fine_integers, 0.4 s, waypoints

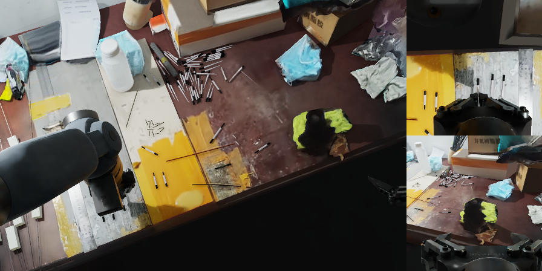R 300 -328 140, 78 23 -59, 27 -96 -2, 103. L 464 205 28, 1 0 -100, 5 100 0, 3. Camera 162 125 944, 38 -15 -92, -36 -93 0
29974,-32775,13979,-26557,-3427,-13491,10320,46392,20468,2812,712,31318,-2,332

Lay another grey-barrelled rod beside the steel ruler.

29974,-32775,13979,-26557,-3427,-13491,10320,45769,21134,1378,1402,31370,-20,0
